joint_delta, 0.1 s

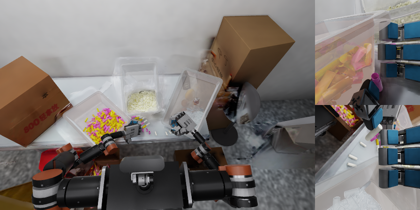R joints 106 -89 58 80 -27 11 -128, 439 -185 180, 3 45 -89, -99 -10 -8, 3, tips -98 -73 131, -84 -89 118, -55 -96 104, -29 -110 99. L joints -124 -82 -26 80 140 30 71, 518 166 31, 71 54 -46, 61 -79 1, 9, tips -101 72 131, -87 96 122, -56 101 110, -30 114 101. Camera -103 -37 1370, 53 -4 -84, -5 -100 1

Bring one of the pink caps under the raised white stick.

R500500500500500500500499t499500500i500499501m500500500r500500500 L513492497524543537466499t500500500i500500500
